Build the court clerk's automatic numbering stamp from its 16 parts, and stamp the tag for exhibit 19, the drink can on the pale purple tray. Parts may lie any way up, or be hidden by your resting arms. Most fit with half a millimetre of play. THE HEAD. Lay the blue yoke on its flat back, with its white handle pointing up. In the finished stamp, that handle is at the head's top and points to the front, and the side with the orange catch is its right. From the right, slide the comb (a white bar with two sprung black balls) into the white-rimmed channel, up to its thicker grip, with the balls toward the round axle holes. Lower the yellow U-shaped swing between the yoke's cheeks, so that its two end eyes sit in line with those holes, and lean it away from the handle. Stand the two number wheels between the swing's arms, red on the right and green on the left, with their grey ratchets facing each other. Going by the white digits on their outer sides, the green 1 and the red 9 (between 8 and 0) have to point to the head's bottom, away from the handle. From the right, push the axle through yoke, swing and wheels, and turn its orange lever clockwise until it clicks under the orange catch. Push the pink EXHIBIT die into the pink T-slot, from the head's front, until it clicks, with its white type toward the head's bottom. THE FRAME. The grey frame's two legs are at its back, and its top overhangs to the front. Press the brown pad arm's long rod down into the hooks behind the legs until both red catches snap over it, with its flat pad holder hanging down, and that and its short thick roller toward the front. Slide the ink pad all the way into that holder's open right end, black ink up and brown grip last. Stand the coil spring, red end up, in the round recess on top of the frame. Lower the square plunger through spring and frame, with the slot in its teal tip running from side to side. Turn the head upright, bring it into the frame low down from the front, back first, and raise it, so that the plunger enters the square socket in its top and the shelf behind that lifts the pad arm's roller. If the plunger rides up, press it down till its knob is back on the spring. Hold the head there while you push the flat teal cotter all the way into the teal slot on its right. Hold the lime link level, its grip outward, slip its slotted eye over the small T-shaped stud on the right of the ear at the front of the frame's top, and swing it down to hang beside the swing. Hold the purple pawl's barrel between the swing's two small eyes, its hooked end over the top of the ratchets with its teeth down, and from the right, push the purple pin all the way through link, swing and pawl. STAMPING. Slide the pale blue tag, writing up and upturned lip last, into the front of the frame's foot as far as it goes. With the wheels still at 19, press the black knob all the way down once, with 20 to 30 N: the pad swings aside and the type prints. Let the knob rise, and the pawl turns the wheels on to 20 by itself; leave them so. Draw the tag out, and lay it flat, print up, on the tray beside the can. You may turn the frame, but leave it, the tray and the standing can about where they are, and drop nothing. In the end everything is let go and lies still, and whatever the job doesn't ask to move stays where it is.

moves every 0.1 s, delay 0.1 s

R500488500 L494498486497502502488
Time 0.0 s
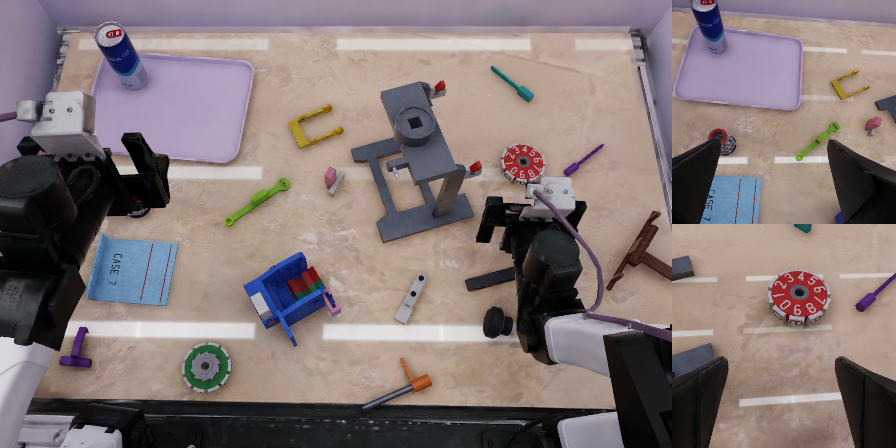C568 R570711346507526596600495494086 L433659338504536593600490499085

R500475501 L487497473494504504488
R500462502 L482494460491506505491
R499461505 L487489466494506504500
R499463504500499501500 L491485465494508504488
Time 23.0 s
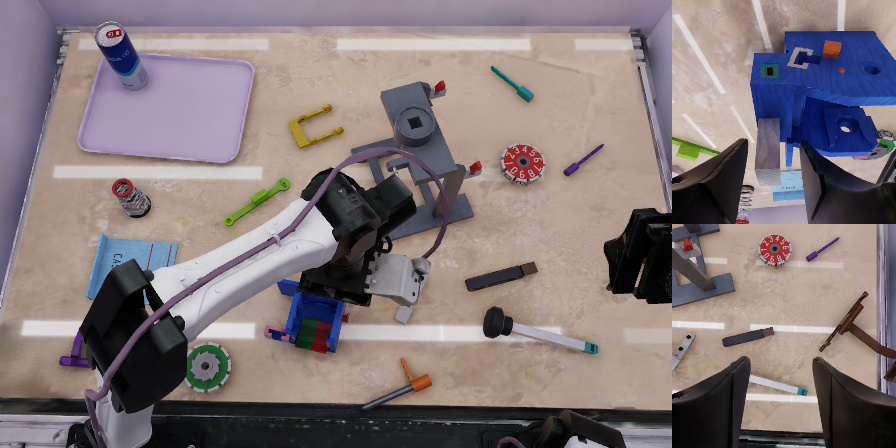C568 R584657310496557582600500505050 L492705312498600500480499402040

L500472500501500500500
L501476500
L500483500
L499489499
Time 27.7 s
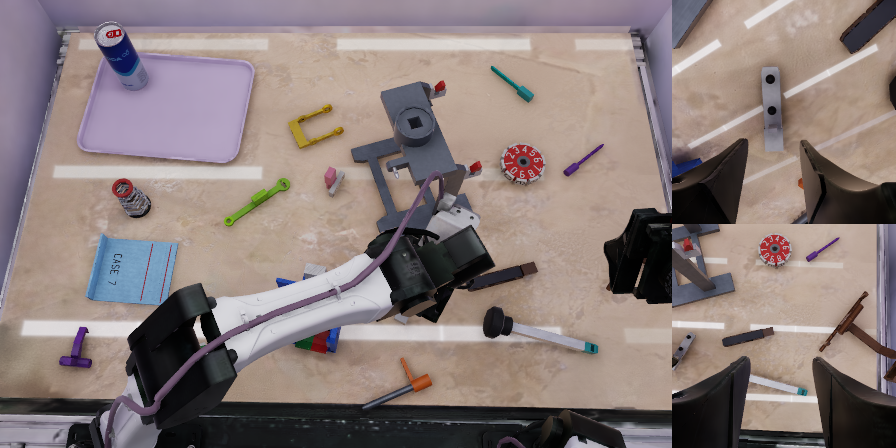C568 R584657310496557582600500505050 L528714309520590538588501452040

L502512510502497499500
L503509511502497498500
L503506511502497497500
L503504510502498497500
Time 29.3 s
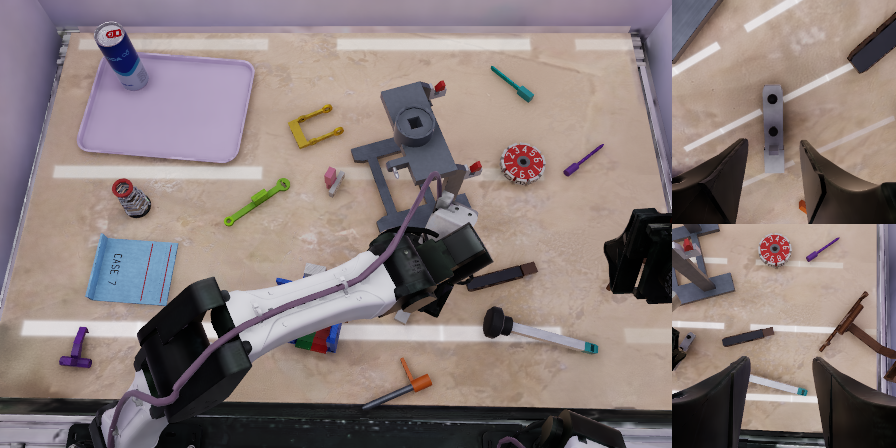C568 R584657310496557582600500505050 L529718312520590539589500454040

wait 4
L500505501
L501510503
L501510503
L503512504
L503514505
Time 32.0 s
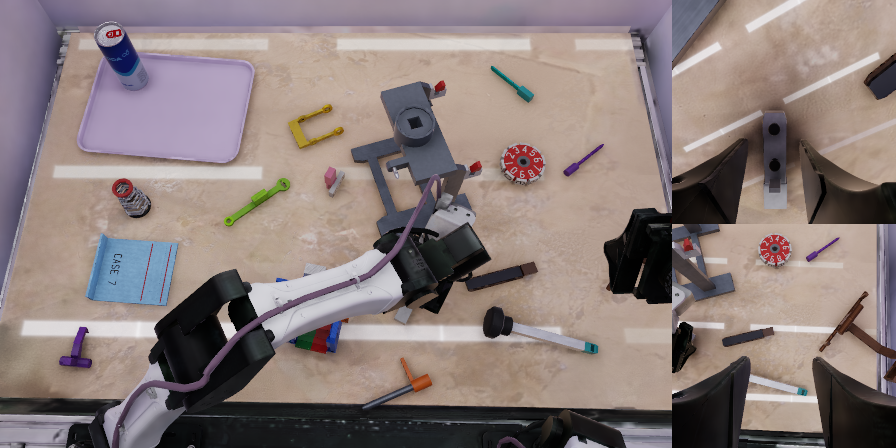C568 R584657310496557582600500505050 L530726315519590540589501454040

L502499499
hold
hold
hold
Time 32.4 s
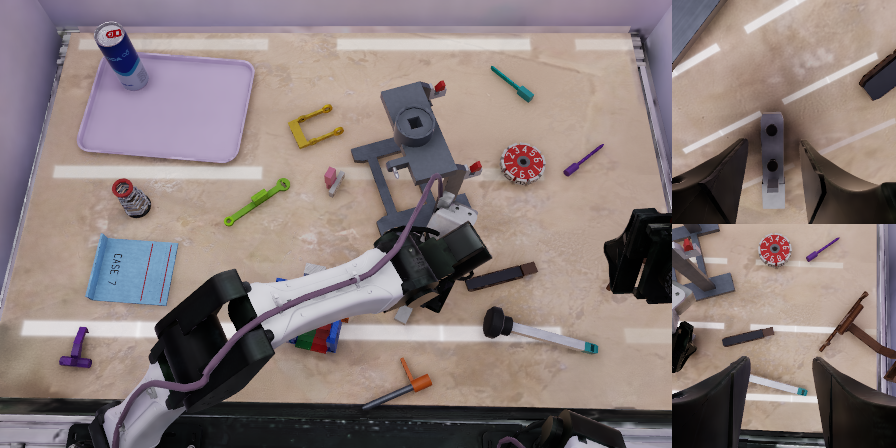C568 R584657310496557582600500505050 L531725315520590540589500454040

L499501499500500500460
L499501499500500500460
L499501499500500500474
L499501499500500500484
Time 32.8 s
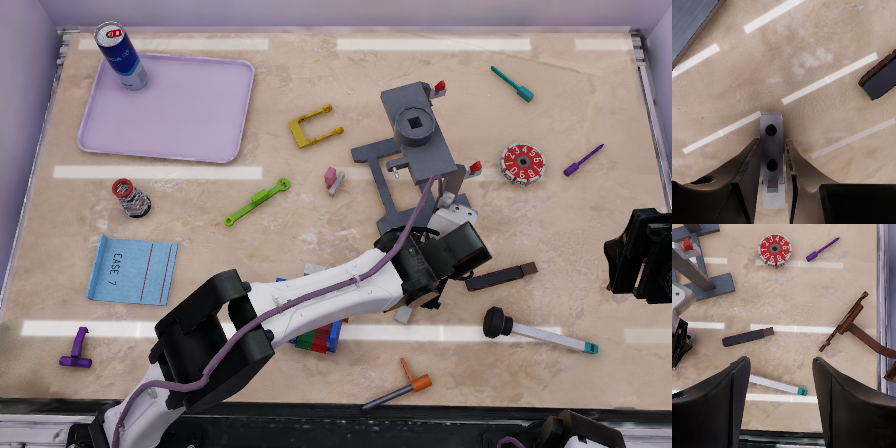C568 R584657310496557582600500505050 L531725315520590540589500454017

L499501499500500500484
L498501499500500500484
L496498498
L494495497499500501490
L491492495499500503490
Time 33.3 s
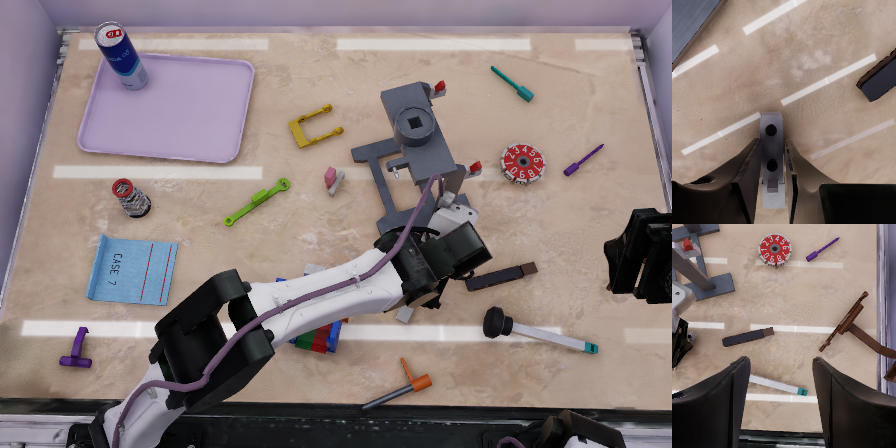C568 R584657310496557582600500505050 L532725315521589540589500454017

L489488494498500504490
L489482494498500503490
L489475494498499503490
L496468497500500501490
L503461501501500498490
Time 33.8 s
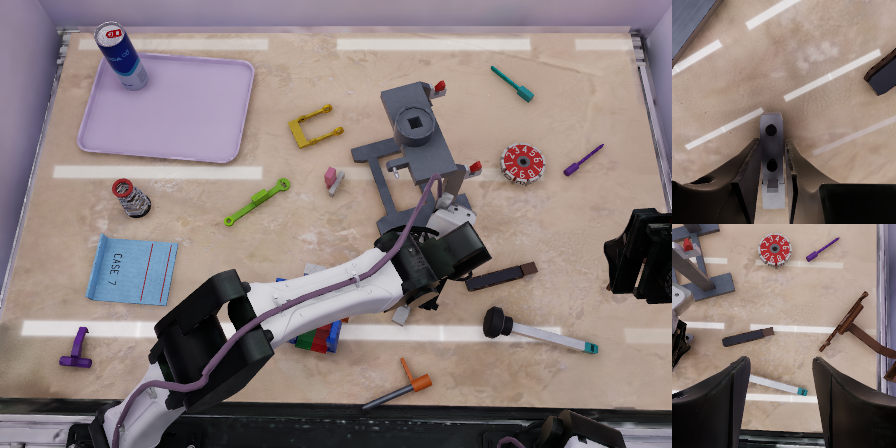C568 R584657310496557582600500505050 L529725314517591538589503454017

L506463503502499496490
L505469503502499496490
L501477500
L499479500
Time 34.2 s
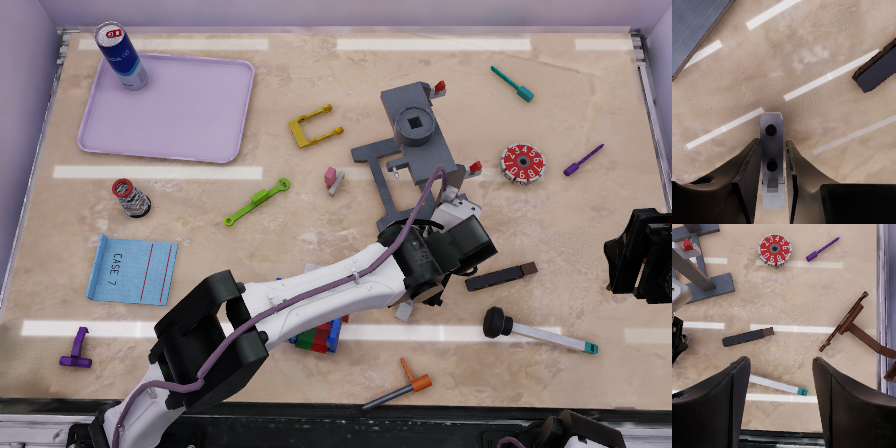C568 R584657310496557582600500505050 L531721315518591538589502454017

L501478501502499497490
L501478501502499497490
L502479501502500497490
L502481502502500497490
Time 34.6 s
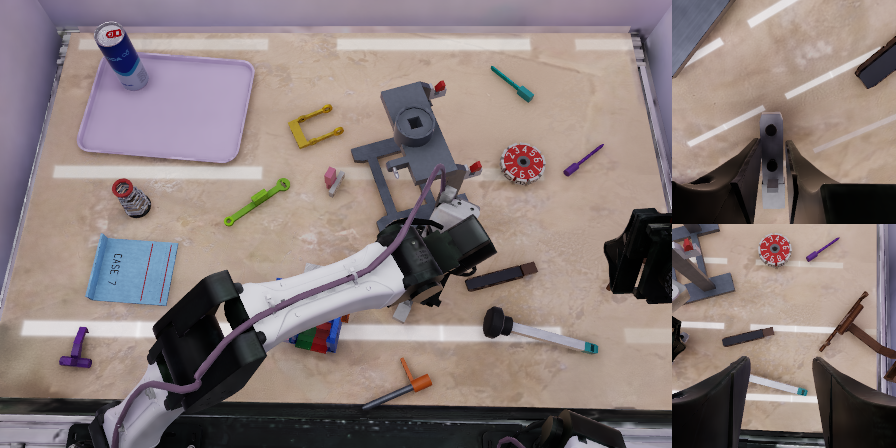C568 R584657310496557582600500505050 L530718315518590539589502454017

L502488502
L500498501
L499505500
L498507499
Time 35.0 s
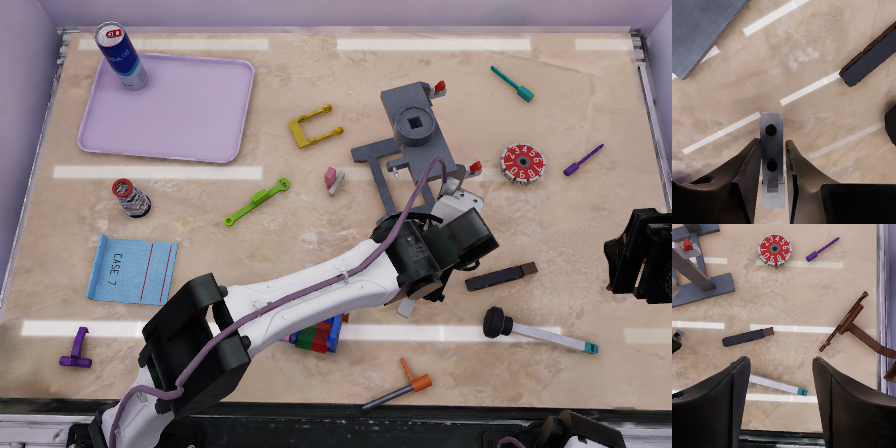C568 R584657310496557582600500505050 L531714315521589540589499454017

L499507499
L499506500
L498506500
L498506500
L499506499
L499506499
L499506500
R499503500499499501500 L497491503500497500490
R497507500 L496476505502494499490
R496510500497499502500 L495461507503491498490
R496510500497499502500 L498461507503492496490
R490509500497496504500 L499467507504491493490
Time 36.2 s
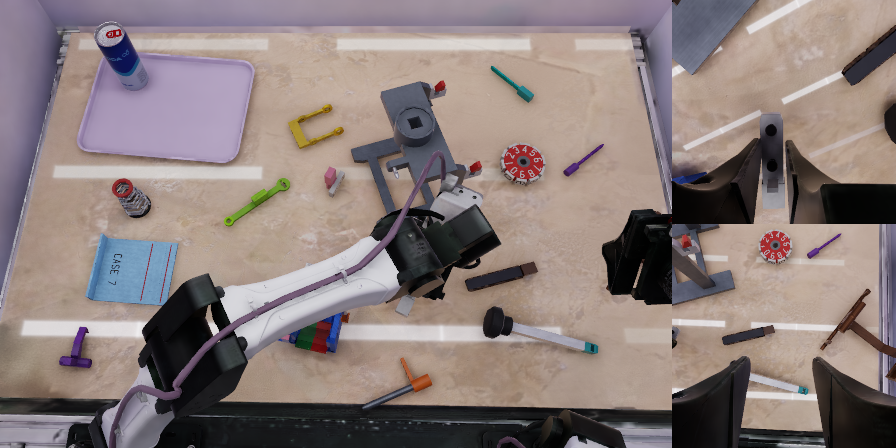C568 R584659309496558581600500505050 L531709316519589542591500457017

R483510500497493507500 L497475506504490491490
R477512500496491510500 L497475507504489488490
R473513500495489512500 L498475509505488486490
R466512503496486514500 L500472511507485482490
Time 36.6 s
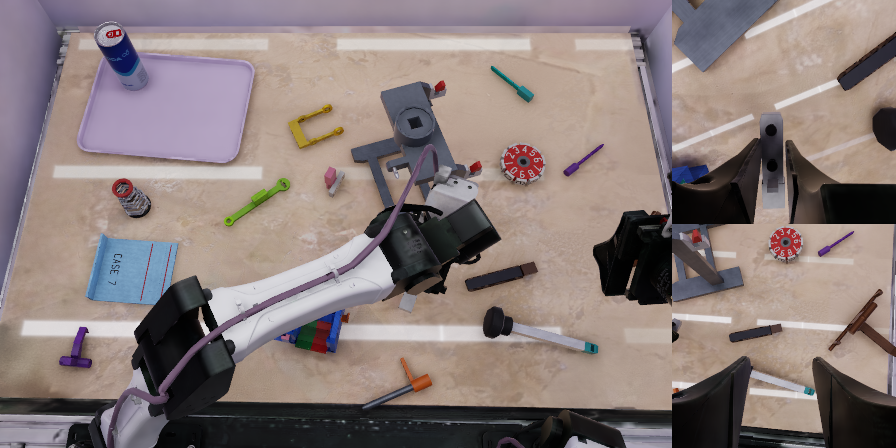C568 R581661310488559580599505511050 L530706316521587544593496464017

R461511506497483515500 L501471513508482479490
R456512506496481517494 L500470513509480476490
R455511506497480517494 L502467514509479474490
R455511504496480518493 L505465513509479473490
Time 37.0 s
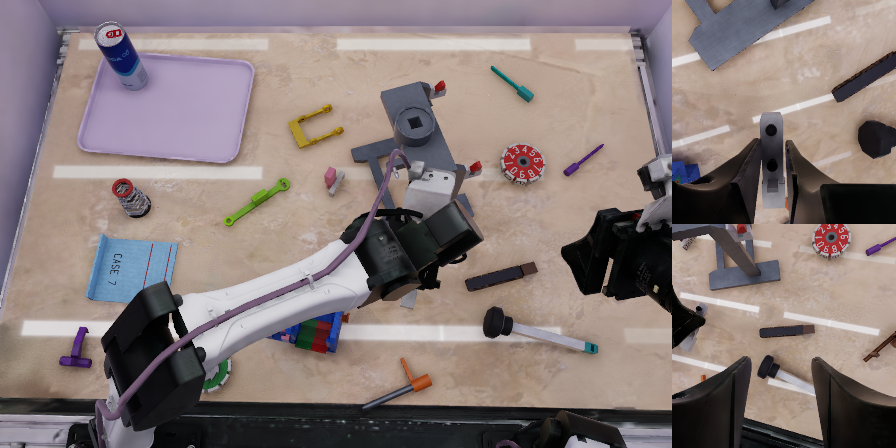C568 R571665312468560573595518526045 L528702318525582552596484478017

R454512501495480518500 L508465511509480472490
R454512500494480519500 L508466509509480472490
R453510499495479519500 L506468508509480473490
R454511498494479519500 L505466510509479473490
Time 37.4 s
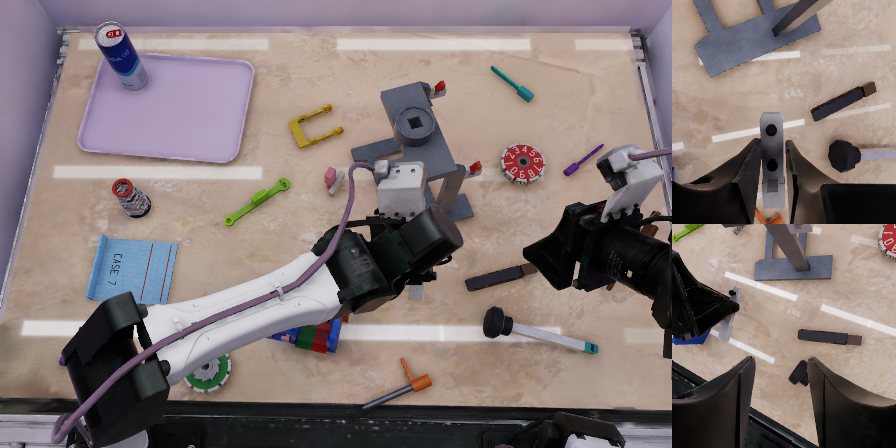C568 R559671313447558561585534541043 L527697320530573562594466494017

R454511497494479519500 L505465510509479472490
R456509498494480518493 L504465510509479472490
R459507499494481518493 L503465510509479472490
R470501499496487514495 L503470508507484478490
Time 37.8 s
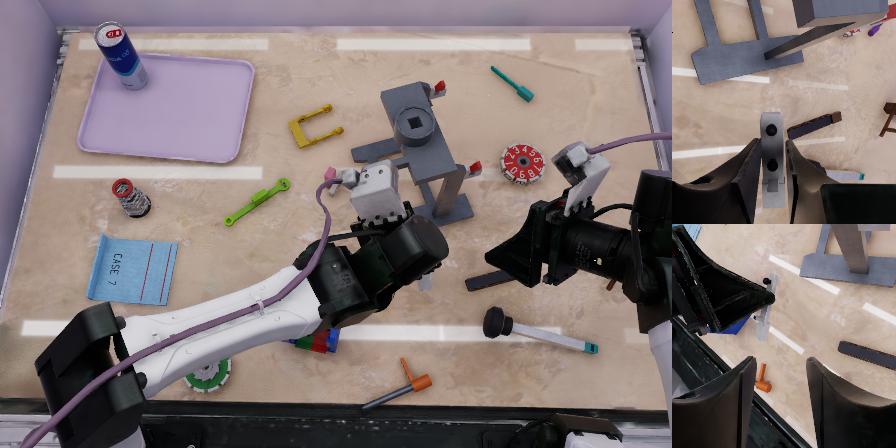C568 R547676314429553546570549552036 L527692322531562572585448508017

R476504500498491509500 L503471507507485479490
R480505500499495505500 L502472506507486480490
R482507501499496503500 L500475504506487481490
R487506500498497502500 L499474504506487481490
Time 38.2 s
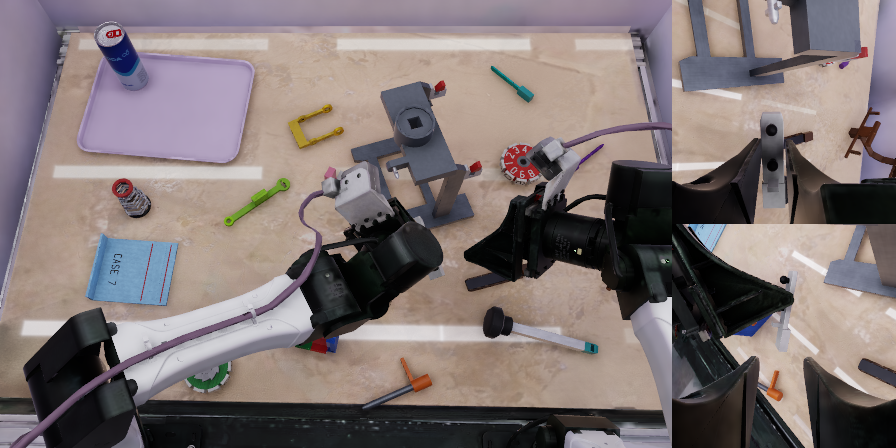C568 R541677315423549540563553556036 L527689324529555578576437516017

R493504501 L499472505506488482490
R497503499 L499473505506489483490
R497503498 L499474505505490484490
R497503498 L499476503505490485490
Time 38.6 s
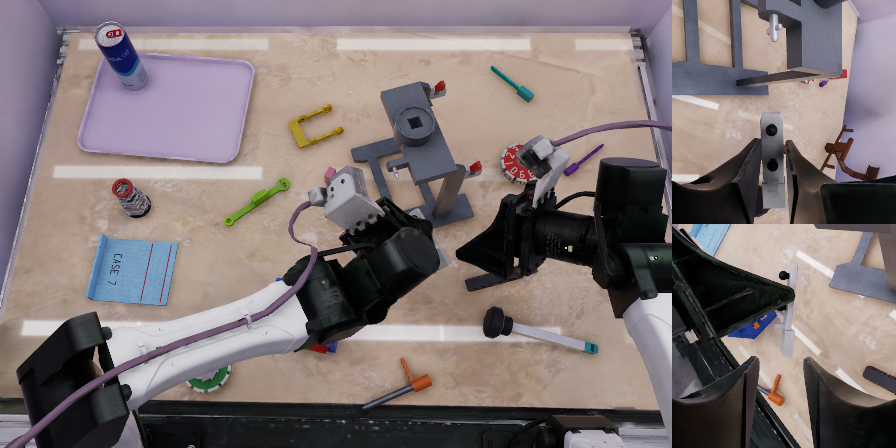C568 R540678316422549540563554557036 L527685326527549583566428521017

R497503498 L498477503504490485490
R498503498 L498478501504490485490
R499503498 L498481500504493488490
R500502498 L498483499503495491490
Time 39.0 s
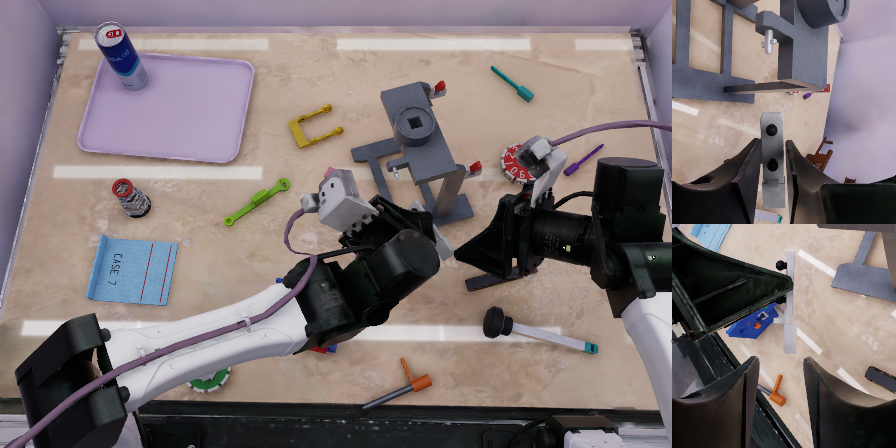C568 R540678315422549539562554556036 L526682327525545586557422525017

L498485499503497493490
L499487498503498494490
L499487498503499495490
L499487497502499495490
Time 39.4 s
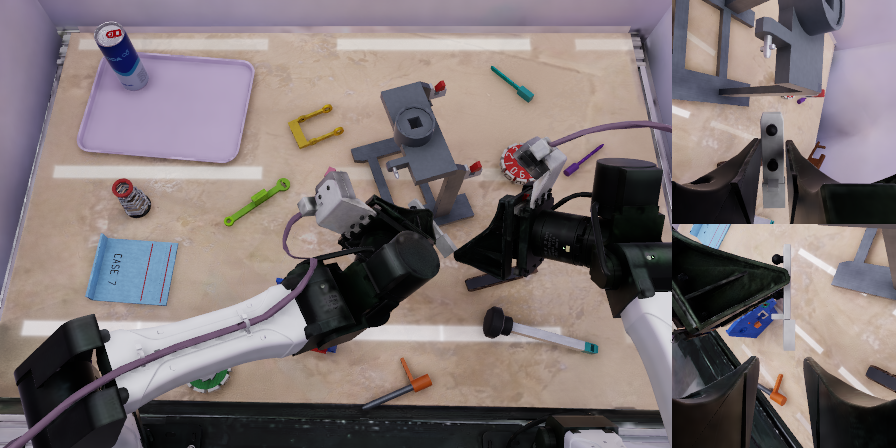C568 R540678315422549539562555556036 L526682327524544587555420525017

L500488498502499496490
L500491499501499497490
L500498500
L500502500
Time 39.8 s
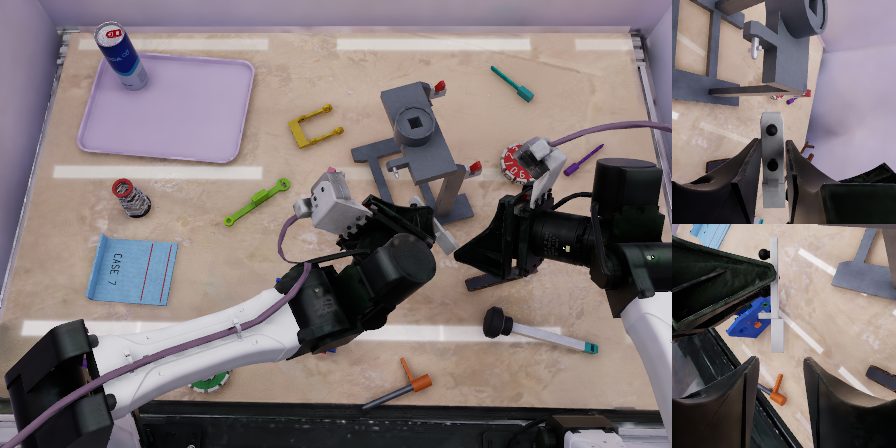C568 R540678315422549539562555556036 L526678327525541588552418524017

L500503500
L500503500
L500503500
L500503500
L500503500
L500503500
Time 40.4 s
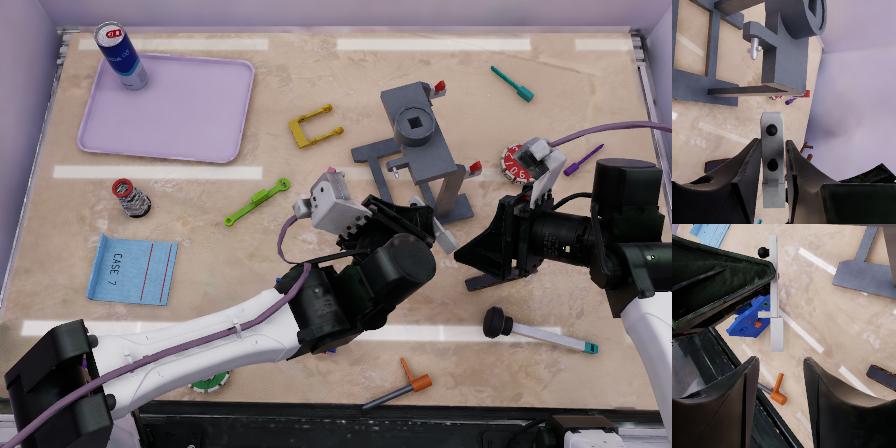C568 R540679315422549538562555556036 L526678327525541588551418524017

L500503500
L500503500
R497501504500501500500 L500503500
R494503508501503500500 L500502500
R491504509 L500503500
R490505512502503500500 L500503500
R494501512503503500500 L500503500
R495500513503503500500 L500503500
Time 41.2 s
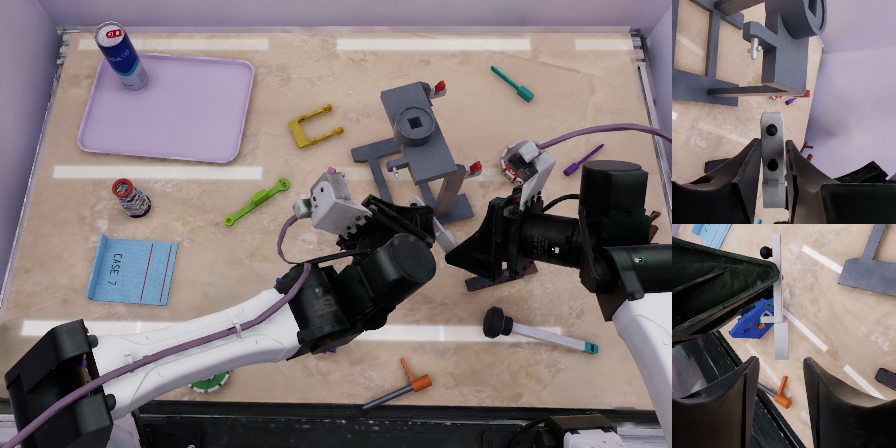C568 R536680315421549538562556555036 L526678327525541588551418524017

R495502513503503499500 L500502500
R494503512503502499500 L500502500
R493504510503501499500 L500502500
R493503510
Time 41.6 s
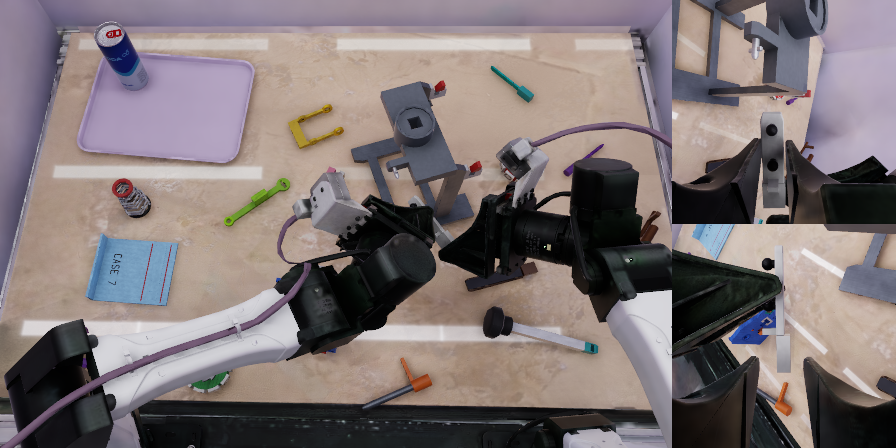C568 R534681316421549538562556555036 L526678327525542588552418524017

R494503509
R496502509
R498501509
R500500509
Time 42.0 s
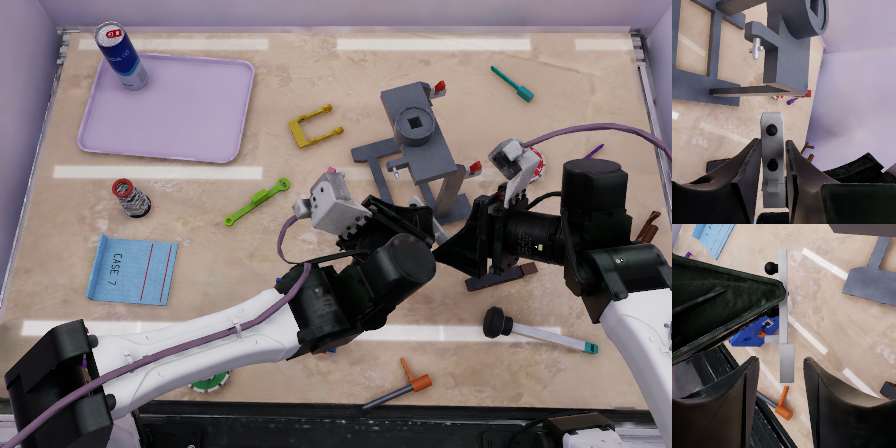C568 R533681317421549538561556555036 L526678327525542588552418524017

R500500508
R500500507
R500500507
R500500506
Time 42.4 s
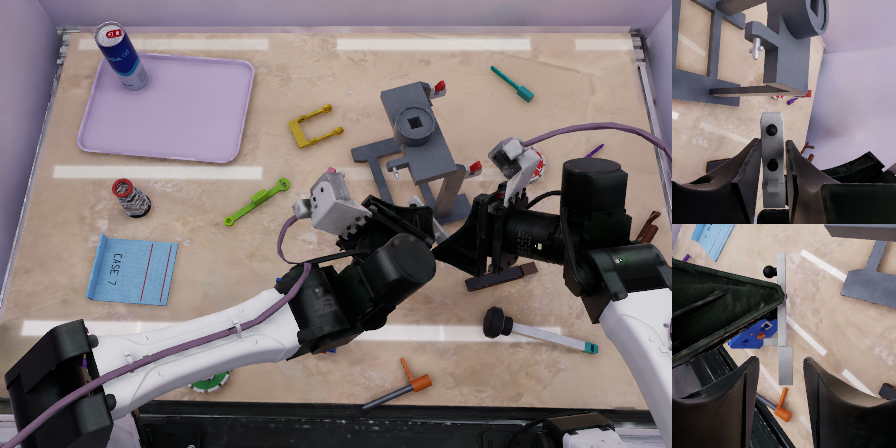C568 R533681317422549539562555556036 L526678327525542588552418524017

R500500504
R500500503
hold
hold
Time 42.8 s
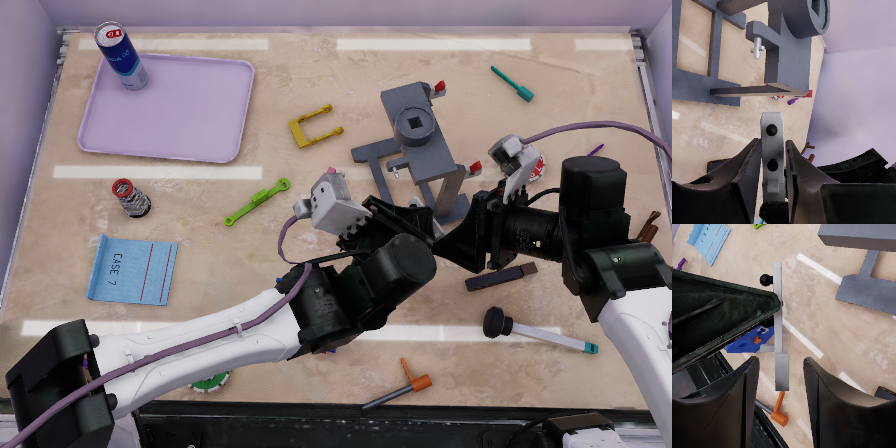C568 R533681319422548541563554556036 L526679327525542587552418524017

R500500499499499500464
R500500499499499500464
R500500499499499500478
R501499499500499500491
